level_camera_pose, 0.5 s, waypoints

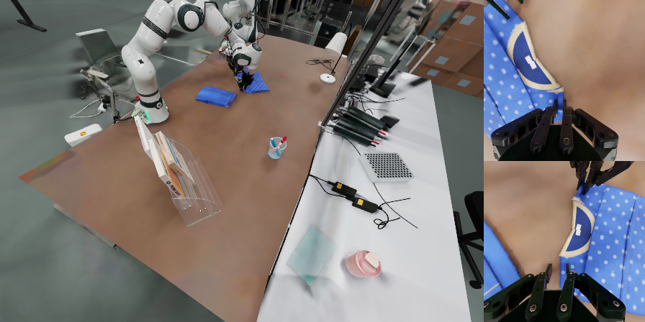R 85 850 1309, -14 97 22, 83 -1 56, 35. L 21 849 1521, -1 100 1, -99 -1 15, 12. Camera 869, 7 81 58, 100 -9 0
R521712577486597522583499556035 L505712630499600501401499515012

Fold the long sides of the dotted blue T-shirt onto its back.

R521713577486597522583499556035 L505712630500600501401499515000
